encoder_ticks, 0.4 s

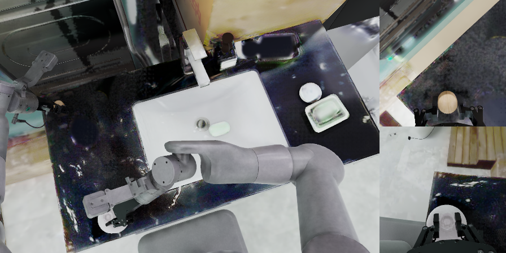R joints 48 23 -66 -115 33 54 36, 248 164 273, -13 75 -65, 99 16 0, 24. L joints -86 26 109 -35 -62 41 -46, 630 262 183, 26 -23 -94, -65 -76 0, 28. Camera 154 -17 1084, 30 -10 -95, -31 -95 0
2598,2309,1299,744,2425,2664,2460,24,1074,2347,3293,1649,1344,2515,1528,28

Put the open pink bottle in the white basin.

2627,2311,1291,739,2466,2666,2437,9,1086,2334,3294,1674,1346,2503,1522,44
